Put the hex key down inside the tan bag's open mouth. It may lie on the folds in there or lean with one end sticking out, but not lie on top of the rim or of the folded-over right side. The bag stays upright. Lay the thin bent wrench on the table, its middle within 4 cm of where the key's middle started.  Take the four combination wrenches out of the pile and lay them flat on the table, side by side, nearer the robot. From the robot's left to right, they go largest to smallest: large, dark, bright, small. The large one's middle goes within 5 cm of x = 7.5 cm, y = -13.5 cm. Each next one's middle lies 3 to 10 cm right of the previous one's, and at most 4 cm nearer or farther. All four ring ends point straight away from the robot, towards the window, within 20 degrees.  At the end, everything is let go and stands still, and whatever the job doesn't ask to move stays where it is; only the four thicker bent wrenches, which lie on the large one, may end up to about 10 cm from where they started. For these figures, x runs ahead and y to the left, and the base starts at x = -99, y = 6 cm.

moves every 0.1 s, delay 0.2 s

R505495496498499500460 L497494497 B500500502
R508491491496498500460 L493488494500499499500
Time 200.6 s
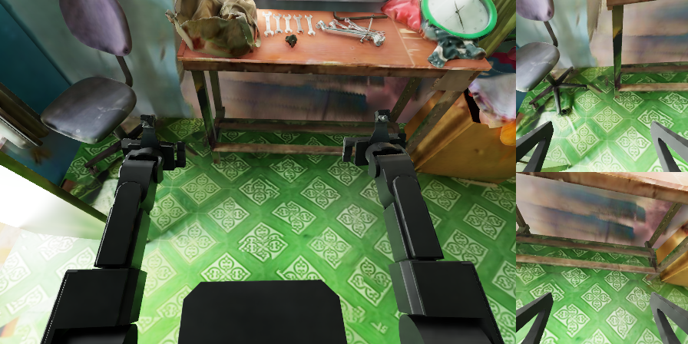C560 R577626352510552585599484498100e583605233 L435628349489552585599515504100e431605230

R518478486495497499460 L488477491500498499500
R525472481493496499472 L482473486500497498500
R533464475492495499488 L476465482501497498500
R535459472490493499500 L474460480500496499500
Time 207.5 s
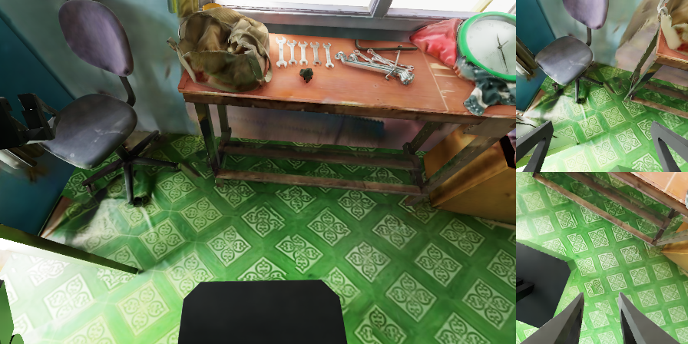C560 R626574312486594532591500540035e646545221 L402575319482565574597500524100e404593222

B519496503
B519496503
B519496503
B520497503
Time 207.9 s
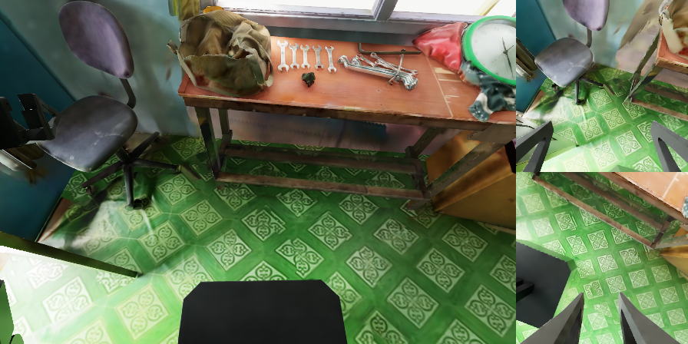C560 R626578311486594532592500540035e645549220 L402579320482565574597500523100e403597223

B520497503
B520497503
B520496503
B520496503
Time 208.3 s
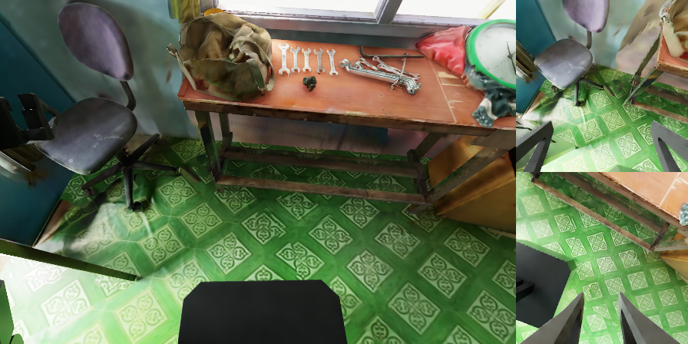C561 R628575309486594532592500539035e647546217 L405576319483565574597500523100e405594222

B519496503
B519497503
B519497504
B520497504
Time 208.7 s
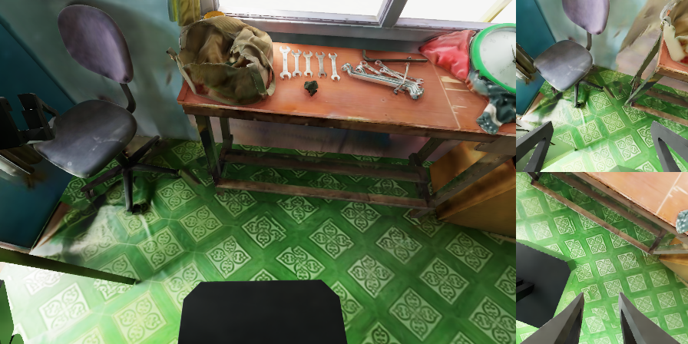C559 R626574311486594532592500539035e645545219 L403575320483565574597500523100e403593223

B520496503
B520496503
B520496503
B520497503
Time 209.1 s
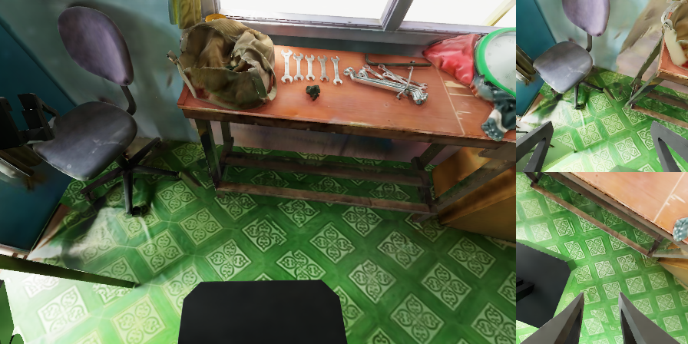C560 R625571311487594532592500539035e643542219 L401572322483565574598500522100e401590225

B520497503
B520497503
B519496503
B519496504
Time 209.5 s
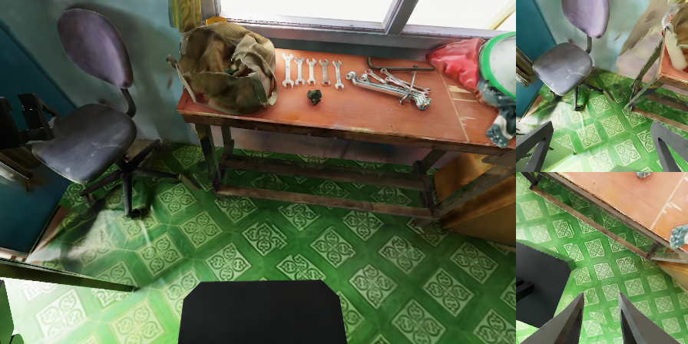C559 R627574311486594532592500539035e646545219 L404575320483565574597500523100e404593223

B519496504
B519497503
B520497503
B520497503
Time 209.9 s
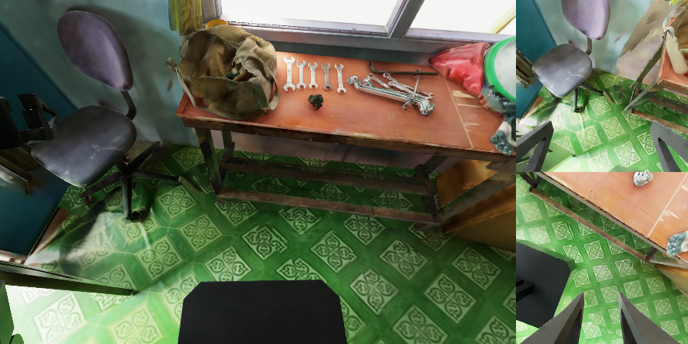C560 R623570307487594532593500537035e639541215 L399571321484565575598500520100e398589225

B520496503
B520496503
B520496503
B520497503
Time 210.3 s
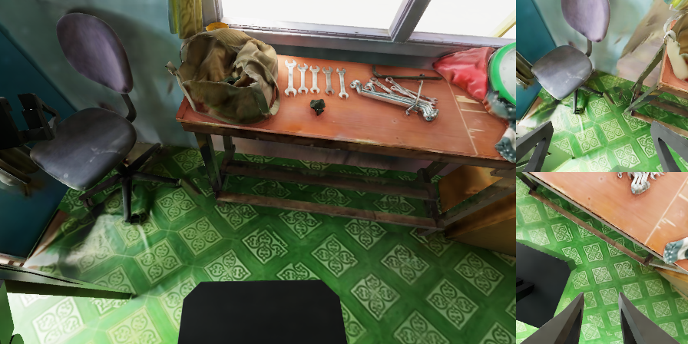C560 R625573312486594532592500540035e644544220 L401574321482565574597500523100e402592223

B520497503
B519497503
B519497503
B519496504
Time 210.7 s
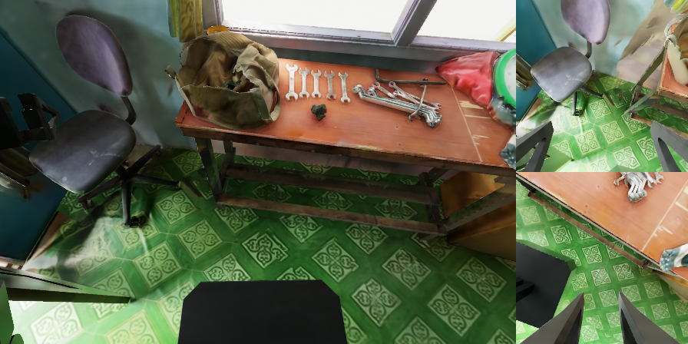C560 R631572310486594532592500539035e650543218 L408573318483565574597500523100e409591221

B519496504
B520496503
B520496503
B520497503
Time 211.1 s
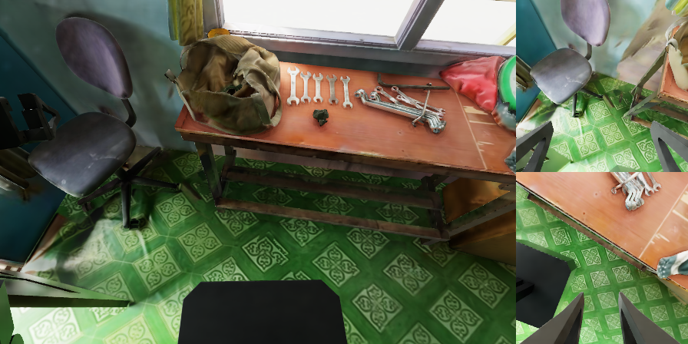C560 R626574311486594532592500540035e645545219 L403575319482565574597500523100e404593222

B520497503
B520497503
B520497503
B520496504
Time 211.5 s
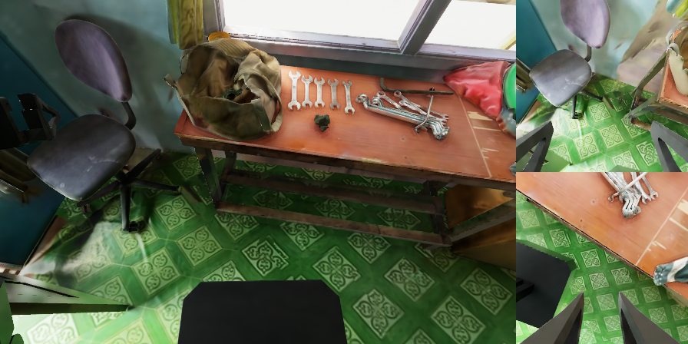C560 R628578308487594532592500538035e645549215 L404579319483565574598500522100e404598222

B520496504
B519496503
B519497503
B519497503
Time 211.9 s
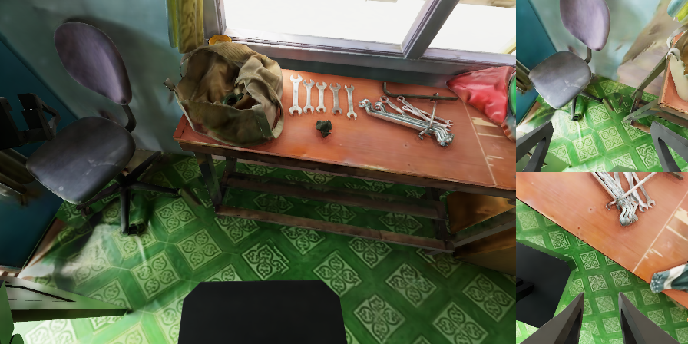C560 R626574310486594532592500540035e646545219 L403575318482565574597500524100e404593221

B519497503
B520497503
B520497503
B520497503
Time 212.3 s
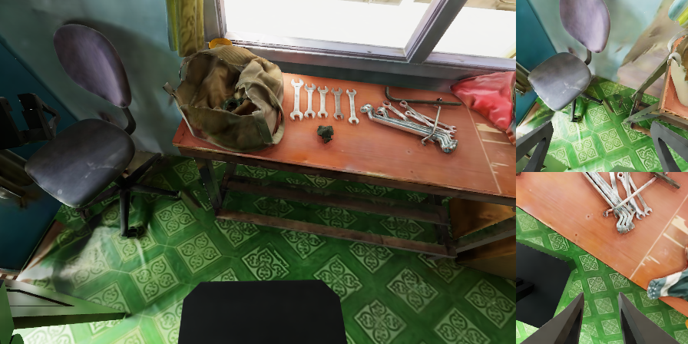C560 R625575313486594532592500540035e644546221 L401576320482565574597500523100e402594223

B520496503
B520496503
B520496504
B520497504
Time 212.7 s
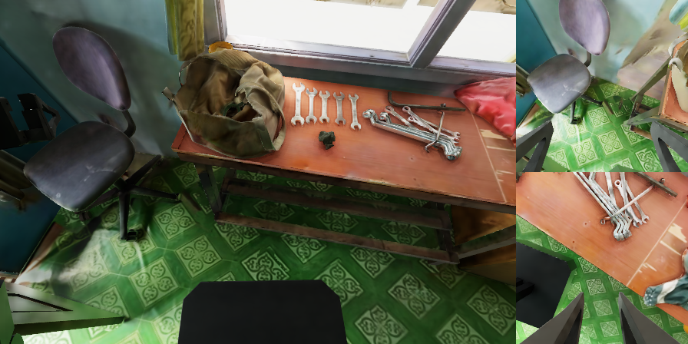C560 R627574313486594532592500540035e646545221 L403576322483565574597500523100e404594225

B519497503
B519497503
B519497503
B519497503
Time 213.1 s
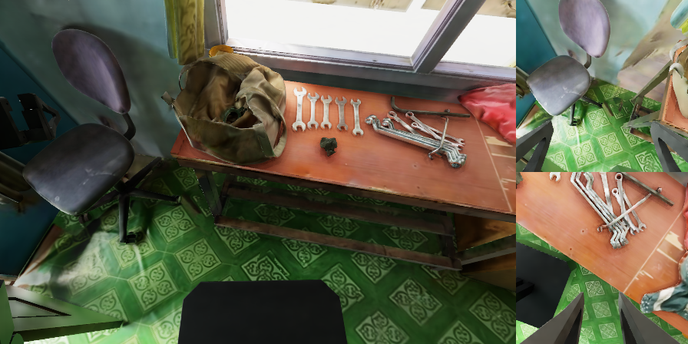C559 R626573313487594532592500539035e644544221 L402574323483565574597500522100e402592226

B520497503
B520497503
B520497503
B520497503
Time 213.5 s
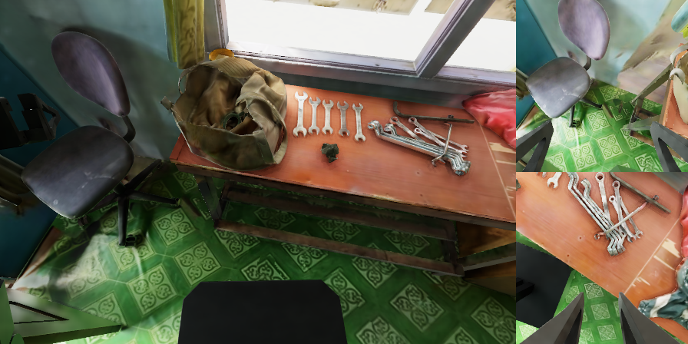C560 R627574311486594532592500540035e646545219 L404575320483565574597500523100e405593223

B520497504
B520497504
B520497503
B519497503
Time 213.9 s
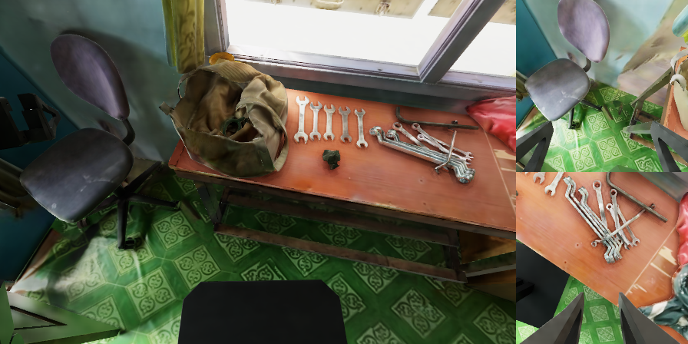C560 R626574310486594532592500539035e645546218 L402576319483565574597500523100e403594222

B519497503
B519497503
B520497503
B520497503
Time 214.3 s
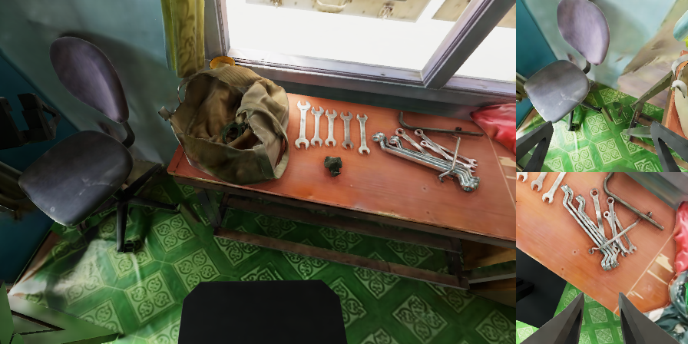C561 R626574311486594532592500540035e645545220 L402575318482565574597500524100e403594222

B520497503
B520498503
B520498503
B520498503
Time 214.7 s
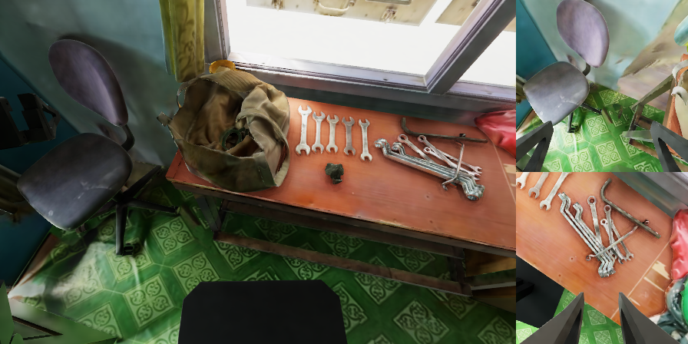C560 R624575312487594532592500539035e642546220 L400576322483565574598500522100e400595225

B520498503
B520498504
B515499503
B510499502
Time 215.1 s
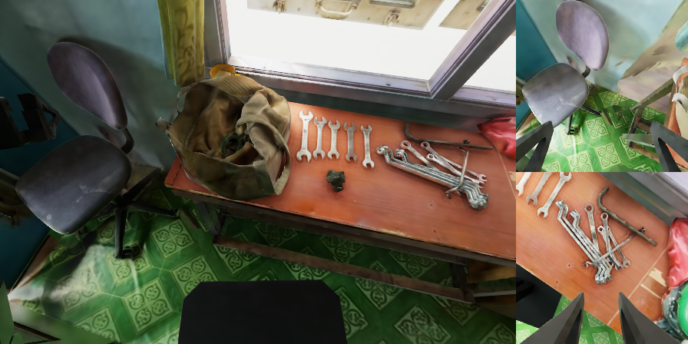C560 R625573311486594532592500540035e644544219 L401574318482565574597500524100e403592221

hold
hold
hold
hold
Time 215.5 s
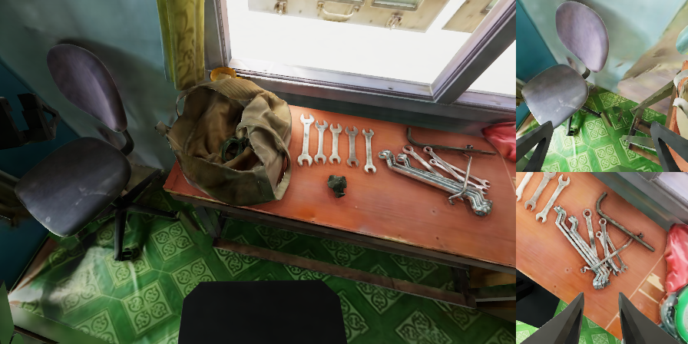C560 R627576312486594532592500540035e646547221 L403577320482565574597500523100e404595223

hold
R501504503500497500500
R501509507500493500500
R503518512499490500500e508468514
R504520516499488499500e510460522
R511527516496484496500
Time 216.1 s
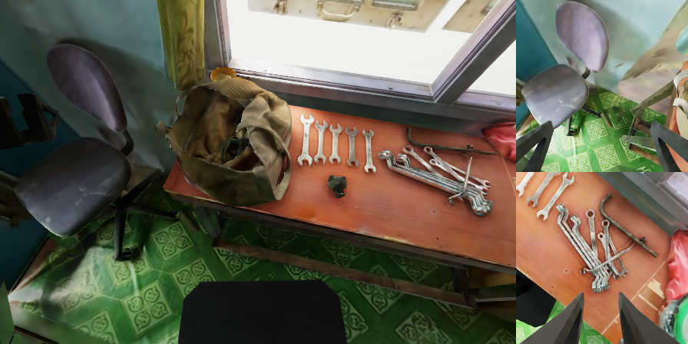C560 R624580316480592533587501550035e646545224 L403577320482565574597500523100e404595222

R508532524498480499500
R507542529497479501500e490531548
R506545532498479502500e485530555
R509541530498481501500
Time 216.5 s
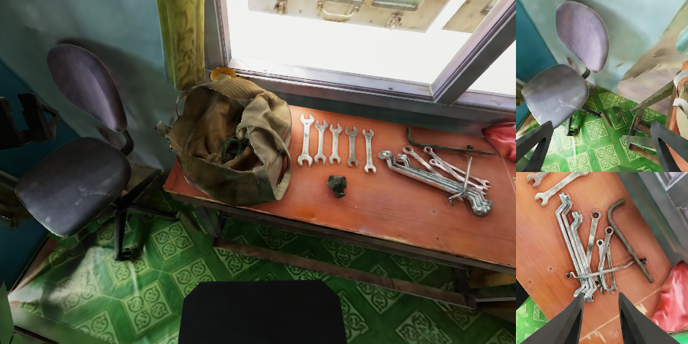C560 R626592323476594523565497576035e645543238 L403577320482565574597500523100e404595222

R507537529498483501500
R504532526498485502500
R500526525499488505500e488483546
R502515519499490503500
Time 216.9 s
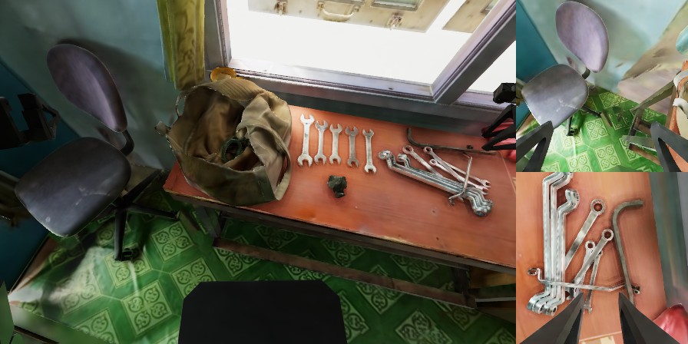C560 R627609334472595513537498593035e638550258 L403577320482565574597500523100e404595222

R505511514499488499500
R501510510499490498500
R503511504498492496500
R501507502499497499500
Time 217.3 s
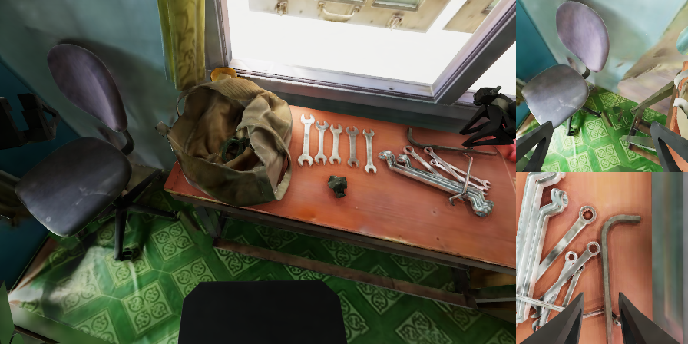C560 R628614341469595508522499598035e634544272 L403577320482565574597500523100e404595222

R499502501
R499498503e499495503
R498498503e499495503
R503498501
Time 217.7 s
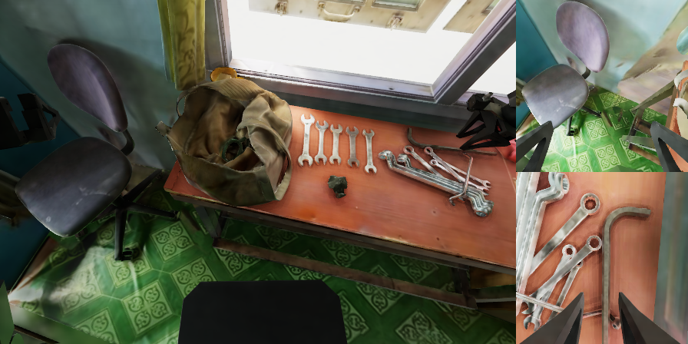C560 R627617341467594507520500598035e633541275 L403577320482565574597500523100e404595222

hold
hold
hold
hold
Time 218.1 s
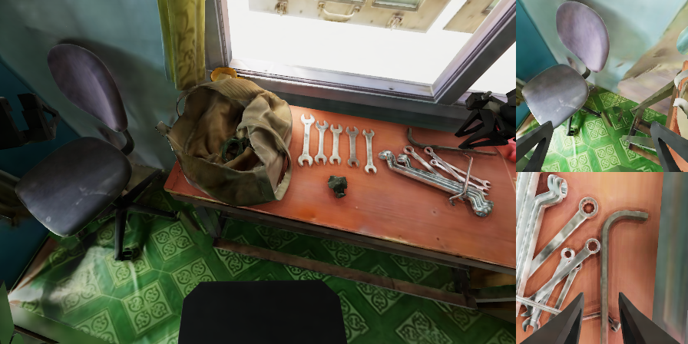C560 R628617341469595507520500598035e633540276 L403577320482565574597500523100e404595222

hold
hold
hold
hold
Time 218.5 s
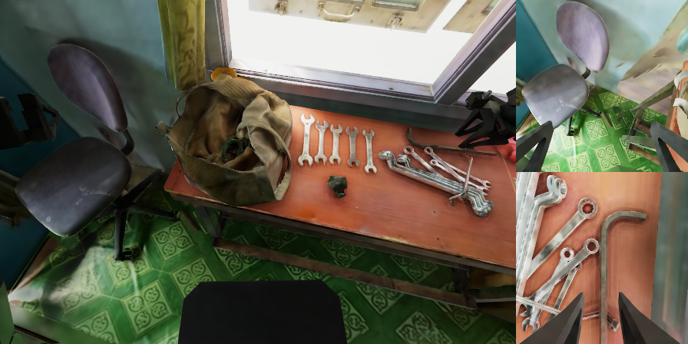C560 R628617341469595507519499598035e632540276 L403577320482565574597500523100e404595222

R500507501
R501514502
R503519500
R499518500
R499513500
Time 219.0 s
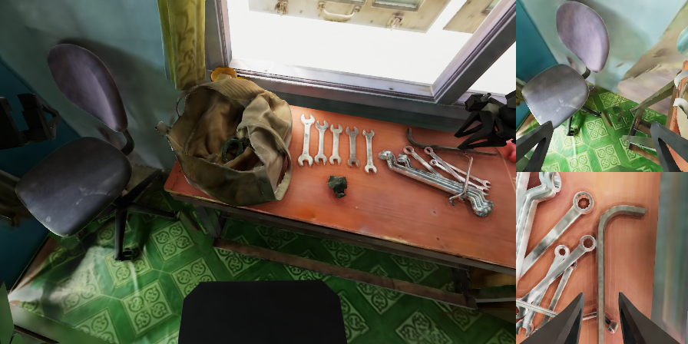C560 R629620342469595508520498598035e632540277 L403577320482565574597500523100e404595222

R500512498
R500513497
R499513497
R499513496e495499507
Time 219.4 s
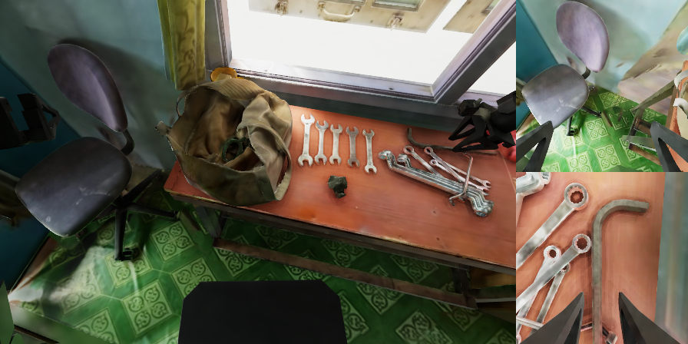C560 R629623343469595509520498598035e630541280 L403577320482565574597500523100e404595222

R499511495e496498505
R503508495497500497500
R501505501
R498506501
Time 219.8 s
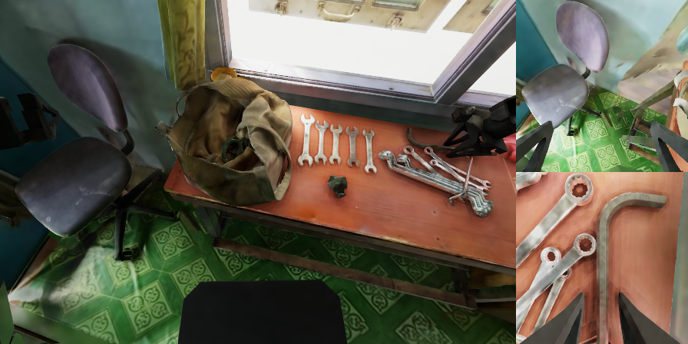C560 R629628341469595507520500598035e628542281 L403577320482565574597500523100e404595223

R497506501
R497505502
R497504502
R497504502
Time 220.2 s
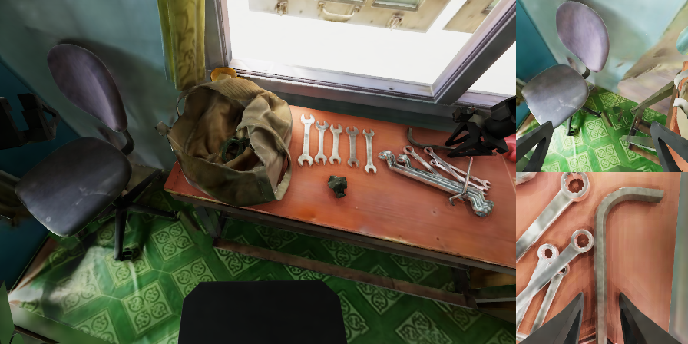C560 R629628342468595507521500598036e628542281 L403577320482565574597500523100e404595223

R497504502
R497504502
R497504501
R497505501
R497504502500499500465
R497504502500499500465
R497505500500499499480
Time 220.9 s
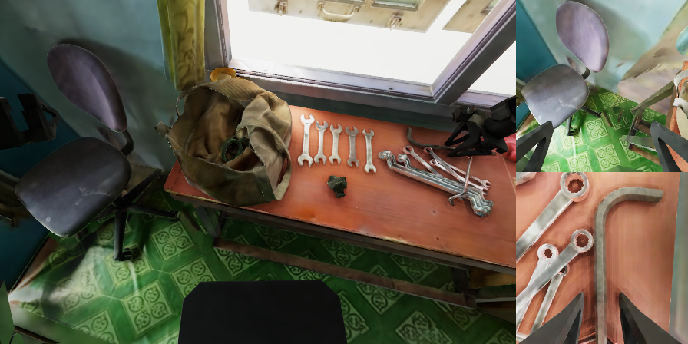C560 R629628342468595507522500598021e628542281 L403577320482565574597500523100e404595223

R496505498499498499490
R496504498499498500490
R497505497499499500490
R497504498
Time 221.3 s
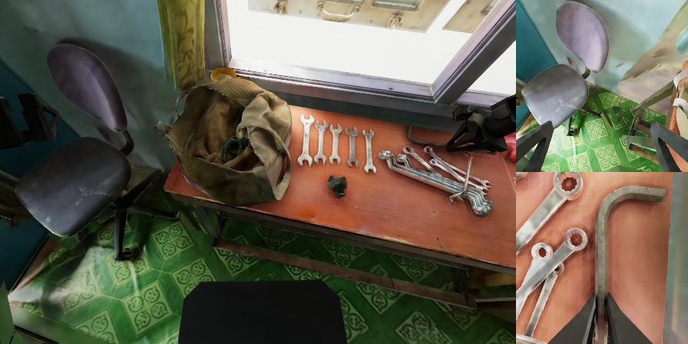C560 R630627343469595508521499598011e628542282 L403577320482565574597500523100e404595222

R497504498
R498500499
R499495500
R499492502
R501490502499500500490
R501485503
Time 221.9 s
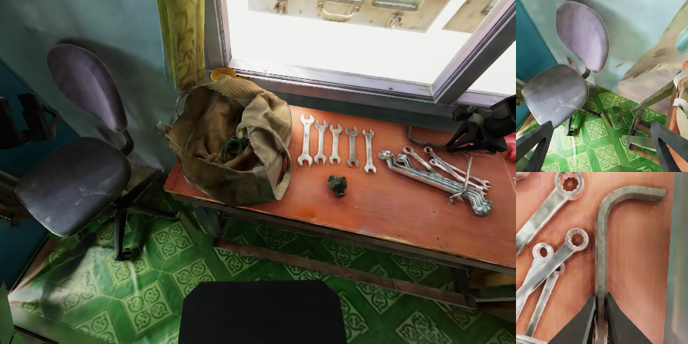C560 R630627342469595507521500598011e628541282 L403577320482565574597500523100e404595222

R499482505
R498474505
R496466506503500502490
R491455507504501501490
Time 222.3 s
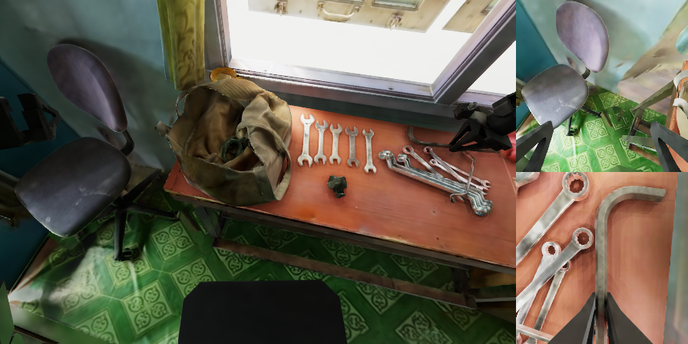C560 R629624341470595503521503598011e629540281 L403577320482565574597500523100e404595222

R483451505504501501490e517488478
R460459504505502503490e517498473
R452470495502503498490
R442478489501504499490
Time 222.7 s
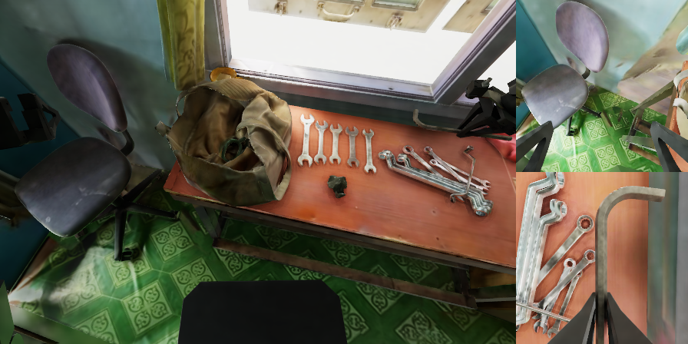C560 R621608343470595507526501597011e634536275 L403577320482565574597500523100e404595222

R439485480499500497490
R431486481499500500490
R427483483500500500490
R428482484501500500490
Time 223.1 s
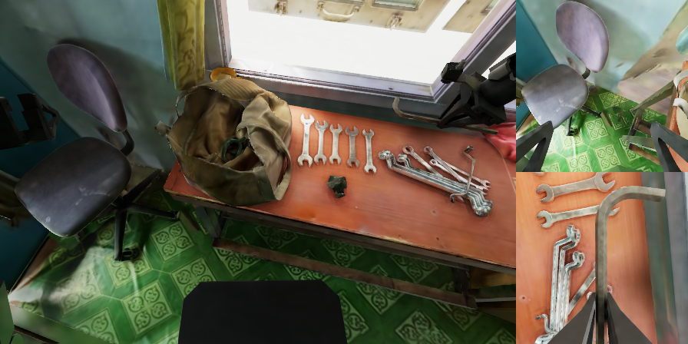C560 R599601340473596511539501592011e638535269 L403577320482565574597500523100e404595222

R428482483501500501490
R427484484501500501490
R422485486501499502490
R422487487500500502490
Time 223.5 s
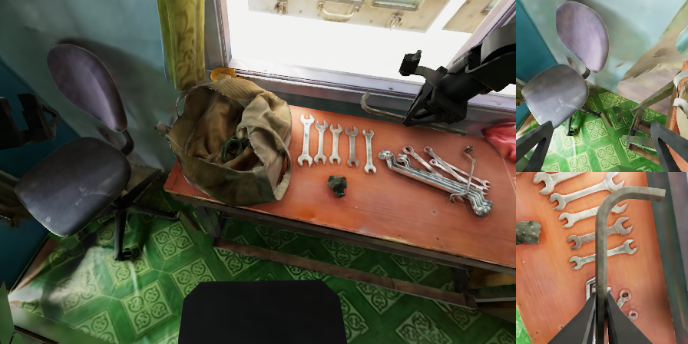C560 R575595337477596514548499588011e635537272 L403577320482565574597500523100e404595222

R425488489500501501490
R426490492501501501490
R426491495502502501490
R428492499501503501490e453504544
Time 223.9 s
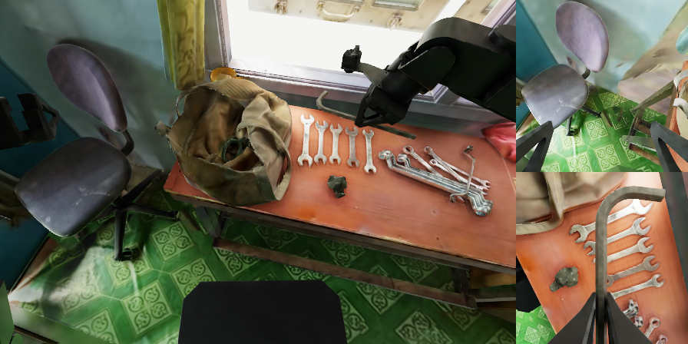C560 R547593333478597513555501584011e624543285 L403577320482565574597500523100e404595222

R429492501501503501490e448496545
R433493504502503499490
R433497506501504499490
R436500507500505499490
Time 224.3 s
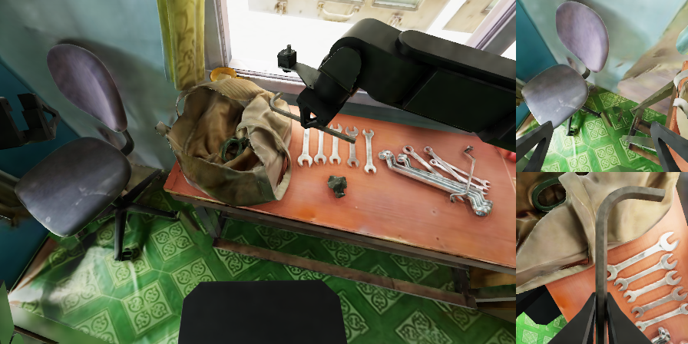C560 R519592333480597515561501579011e603546301 L403577320482565574597500523100e404595222

R439500510500506499490e437488529
R446498511500506499490e443481524
R453497513502506497490
R459499511501506499490
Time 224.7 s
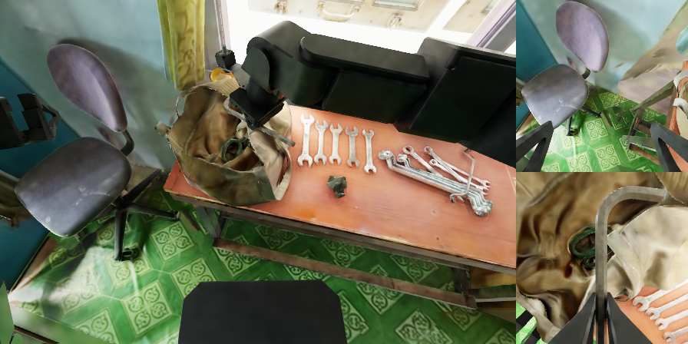C560 R494594332484598513567501574011e579547311 L403577320482565574597500523100e404595222

R463502510501504499490
R472505510501504499490e466484506
R477508510500503499490e471482505
R487506512502501497490
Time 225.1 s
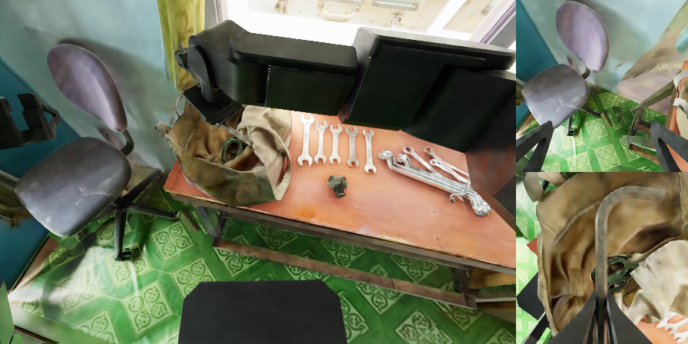C560 R478596333484598512572503569011e561544314 L403577320482565574597500523100e404595222

R490505510
R495502506
R499501503e498493501
R500499502e499492501
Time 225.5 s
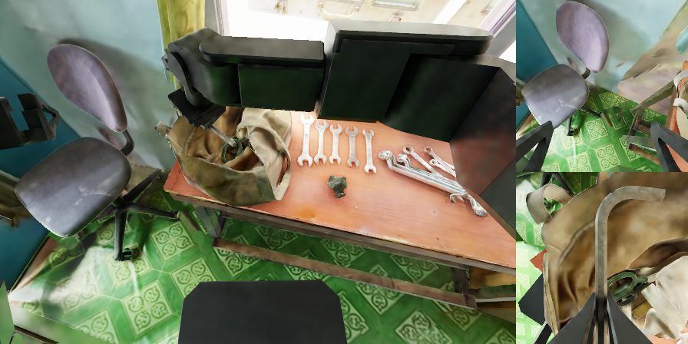C560 R473599336487598514573500568011e554541315 L403577320482565574597500523100e404595222

R501496504
R499493505
R499493505
R499494504
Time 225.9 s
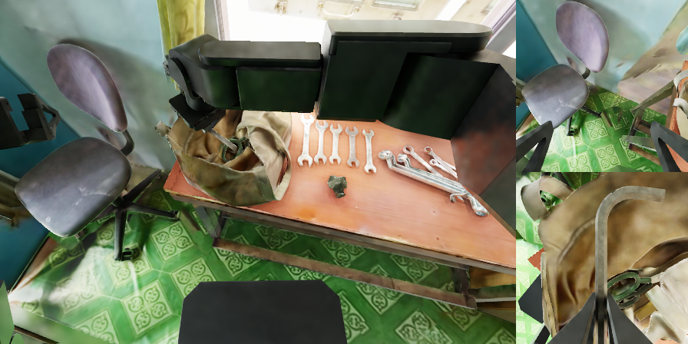C560 R474601335488598513572500569011e553540315 L403577320482565574597500523100e404595222

R499496503
R500498501
hold
hold
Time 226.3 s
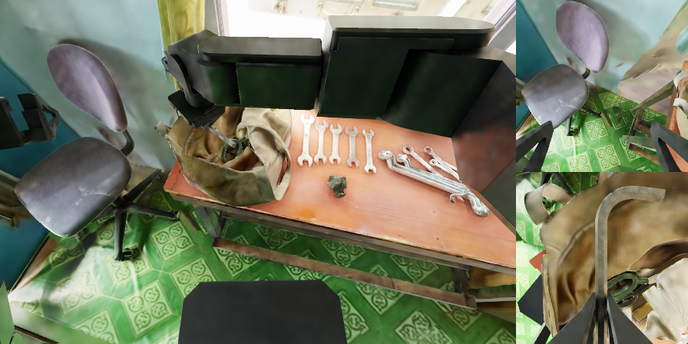C560 R473599336487598514573500569011e553540315 L403577320482565574597500523100e404595222

R500507501
R500515502
R502524501498501499490
R502531498497501498490
R501530497497500498490e493509498
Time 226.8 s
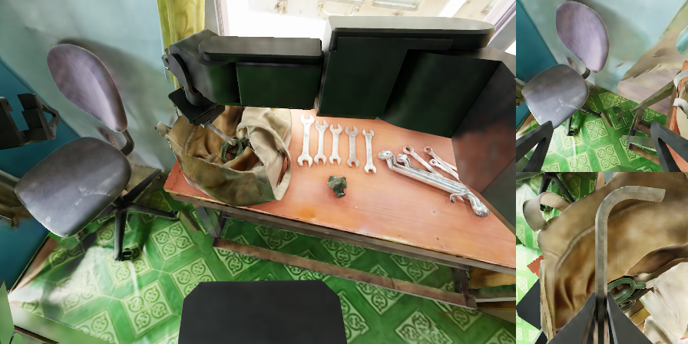C560 R473601339486598515573500568011e553541315 L403577320482565574597500523100e404595222

R501526497498500498490e493506498
R502520497
R501516497
R500513495
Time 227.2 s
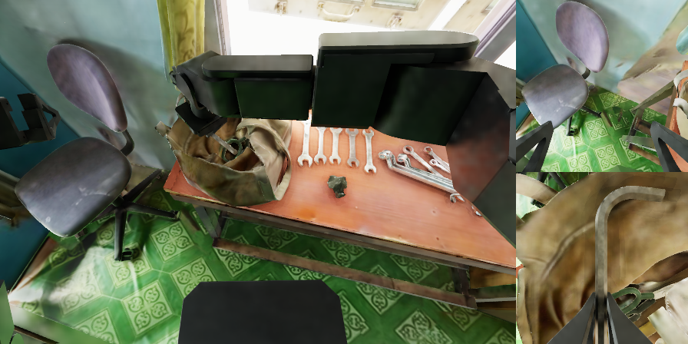C560 R474609339487598515573499568011e552543315 L403577320482565574597500523100e404595222

R500510494
R499507495
R499506495
R500506496
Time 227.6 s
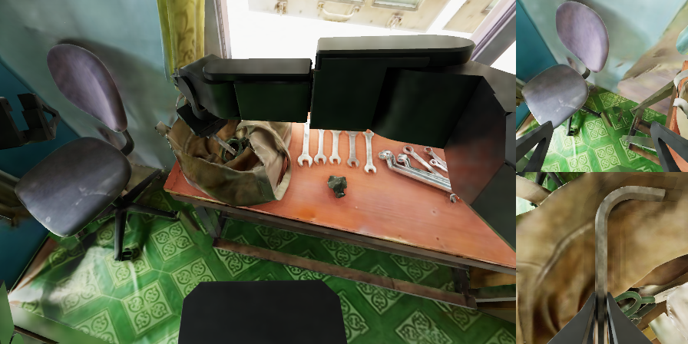C560 R473611339487598514573500568011e551544314 L403577320482565574597500523100e404595222

R500507495
R501506496
R500504497
hold
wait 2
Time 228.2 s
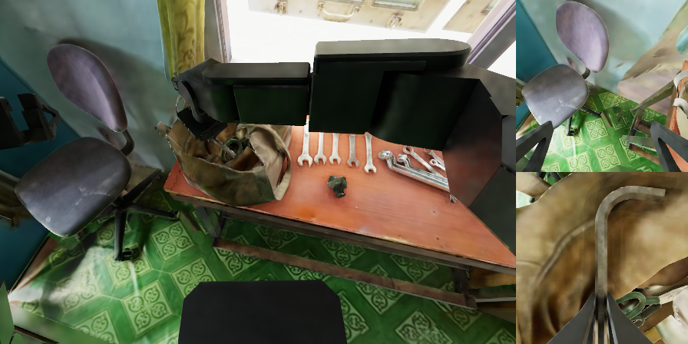C560 R473612338488598513573500568011e551545314 L403577320482565574597500523100e404595222

R500500500499500500520
R500500500499500500520
R500500501500500500517
R503500502
R503501501
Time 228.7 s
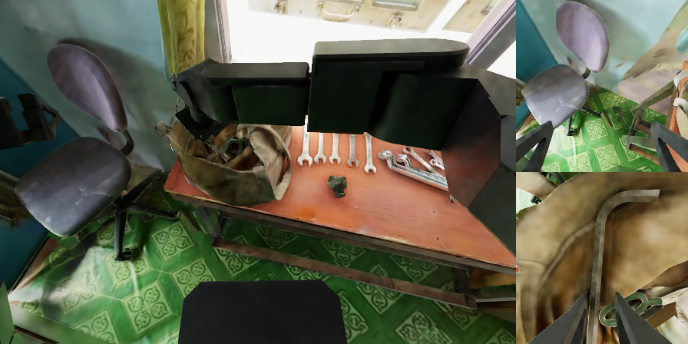C560 R472612338487598513572500569029e550545314 L403577320482565574597500523100e404595222

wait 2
R501492500
R502485499
R502471498
R503459497
R509451497502501502500
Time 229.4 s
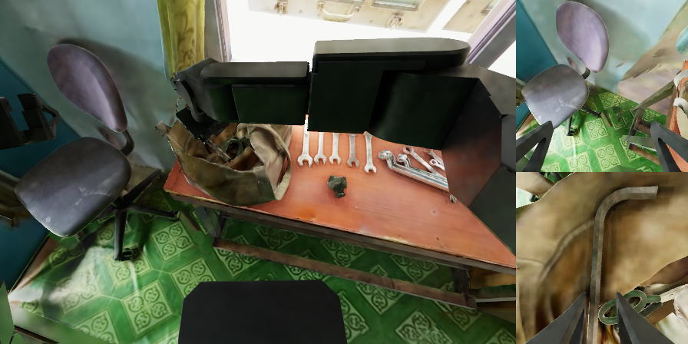C560 R474610337489599512574500568030e552543315 L403577320482565574597500523100e404595222

R517451494501502502500
R533466491500505502500e535473503
R545480491500509501500e542479500
R558490491500510499500
